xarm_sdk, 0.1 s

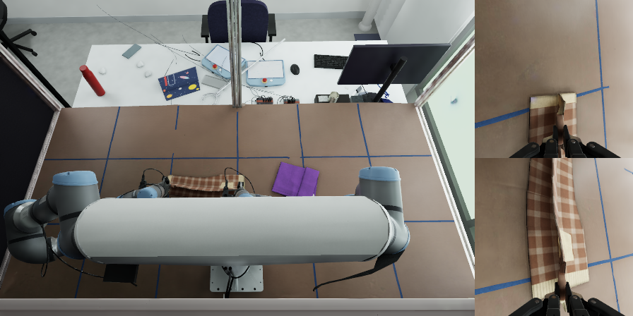R 351 -8 83, 47 13 -87, 88 -12 46, 12. L 391 377 81, 49 -7 -87, 86 -13 49, 11. Camera -163 -26 1544, 44 1 -90, -1 -100 -2
right.set_servo_cartesian([351.1, -8.3, 83.3, 152.1, -9.9, 87.4])
right.set_gripper_position(113)
left.set_servo_cartesian([390.6, 376.7, 80.6, 150.7, -0.1, 81.8])
left.set_gripper_position(107)

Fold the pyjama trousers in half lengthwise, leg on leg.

right.set_servo_cartesian([349.3, -10.0, 76.2, 151.2, -10.2, 87.4])
right.set_gripper_position(4)
left.set_servo_cartesian([388.4, 377.4, 74.4, 150.3, 0.0, 81.8])
left.set_gripper_position(0)
